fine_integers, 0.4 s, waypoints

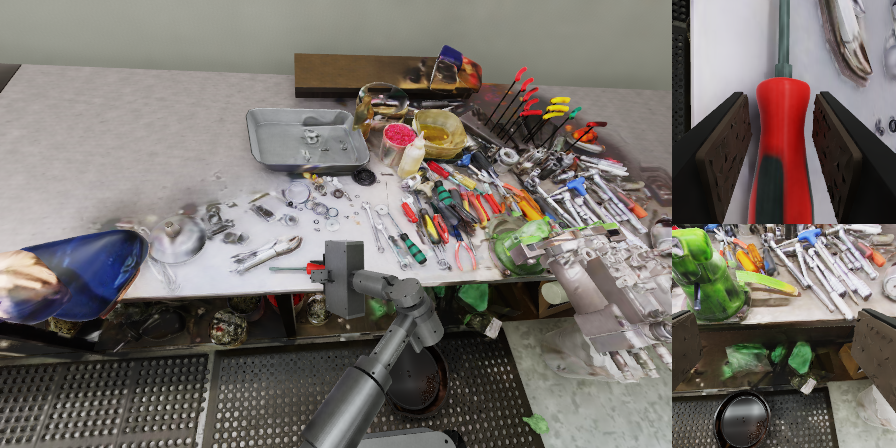R 371 -455 262, 79 -4 -61, -4 -100 0, 78. L 595 271 34, 44 42 -79, 87 0 49, 30. Camera 344 309 698, 49 -12 -86, -8 -99 10
37135,-45522,26154,28014,-562,13729,7764,59495,27124,3414,19535,21781,9907,3044

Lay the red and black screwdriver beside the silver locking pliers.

37135,-45523,26154,28023,-538,13732,7698,59487,27108,2799,19473,21676,9967,1204
